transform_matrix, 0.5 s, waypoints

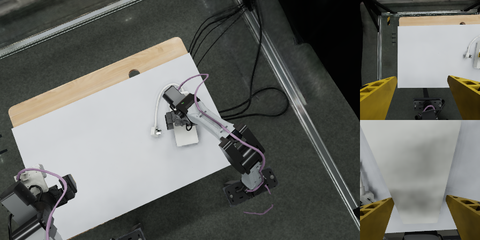R 336 -149 37, -2 6 -100, -24 -97 -6, 94. L 278 321 315, 47 -1 -88, 0 -100 1, 94. Camera 125 -34 1295, 18 -8 -98, -42 -91 0
right matrix: 0.971 -0.239 -0.017 0.336 -0.238 -0.969 0.064 -0.149 -0.032 -0.058 -0.998 0.037; gripper: 0.094
left matrix: 0.881 -0.001 0.473 0.278 0.006 -1.000 -0.013 0.321 0.473 0.014 -0.881 0.315; gripper: 0.094

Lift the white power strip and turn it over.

right matrix: 0.973 -0.229 0.004 0.342 -0.229 -0.971 0.073 -0.145 -0.012 -0.072 -0.997 0.022
